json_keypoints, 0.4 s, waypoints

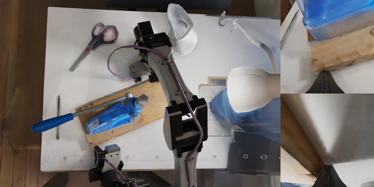R 425 -190 20, -9 -39 -92, 98 11 -15, 0. L 168 34 19, 79 35 -51, 16 -91 -37, 0. Camera 212 26 1004, 14 -14 -98, -2 -99 14
{"right": {"points": [436.3, -144.1, 129.9, 415.1, -191.5, 21.3, 434.8, -189.4, 18.3]}, "left": {"points": [73.9, -8.0, 80.4, 169.8, 24.7, 15.3, 166.5, 43.0, 22.7]}}

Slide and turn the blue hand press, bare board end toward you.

{"right": {"points": [418.7, -148.9, 122.6, 384.7, -203.9, 21.0, 404.1, -203.3, 16.1]}, "left": {"points": [100.9, 11.4, 82.8, 201.7, 45.3, 26.3, 197.4, 63.6, 33.1]}}
